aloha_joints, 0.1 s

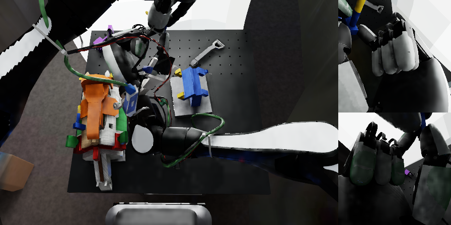R joints -26 -111 78 -127 -62 -45, 543 41 207, 80 -53 -29, -59 -76 -26, 9, tips 40 88 66, 43 56 73, 23 76 1, 39 72 -12, 53 71 -25. L joints -13 -93 95 7 50 72, 545 31 228, -35 -11 -93, 77 -60 -22, 11, tips 34 -91 74, 36 -58 79, 15 -76 10, 30 -76 -4, 44 -76 -15. Camera 144 0 700, 39 3 -92, 2 -100 -3
[-0.230, -1.623, 1.661, 0.130, 0.869, 1.253, 0.11, 0.034, -0.091, 0.074, 0.036, -0.058, 0.079, 0.015, -0.076, 0.010, 0.030, -0.076, -0.004, 0.044, -0.076, -0.015, -0.447, -1.929, 1.354, -2.218, -1.091, -0.788, 0.10, 0.040, 0.088, 0.066, 0.043, 0.056, 0.073, 0.023, 0.076, 0.001, 0.039, 0.072, -0.012, 0.053, 0.071, -0.025]

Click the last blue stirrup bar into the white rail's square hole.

[-0.232, -1.620, 1.665, 0.138, 0.888, 1.257, 0.00, 0.033, -0.092, 0.074, 0.036, -0.057, 0.080, 0.015, -0.076, 0.010, 0.030, -0.076, -0.004, 0.044, -0.076, -0.015, -0.447, -1.929, 1.354, -2.218, -1.091, -0.788, 0.00, 0.040, 0.089, 0.066, 0.043, 0.056, 0.073, 0.023, 0.076, 0.001, 0.039, 0.072, -0.012, 0.053, 0.071, -0.025]
